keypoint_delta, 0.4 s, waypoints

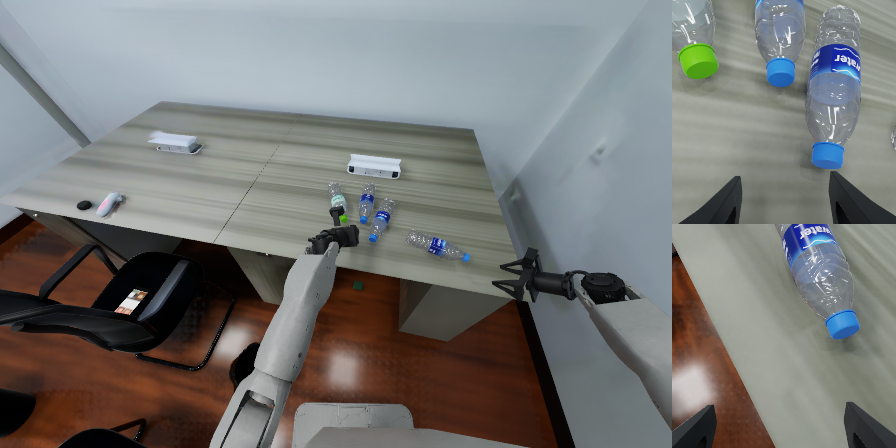R 509 654 328, -57 64 52, 68 1 74, 69. L 50 661 507, 44 57 69, 88 -42 -21, 47. Base. Camera 766, -1 77 64, 100 1 0

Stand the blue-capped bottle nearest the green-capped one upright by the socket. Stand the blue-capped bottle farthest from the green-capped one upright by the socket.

R500500500497500497504502503 L500500500495502501504499498 B520501496
